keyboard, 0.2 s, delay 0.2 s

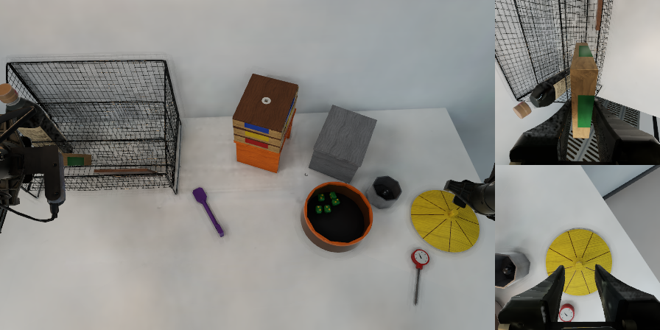R 476 680 301, 17 93 32, 89 0 -46, 40. L -397 532 319, -22 84 50, 1 52 -85, 24. Camera 792, 0 87 50, 100 0 0

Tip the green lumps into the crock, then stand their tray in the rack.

R> x1 L> a2 f18 w9 k2 x24
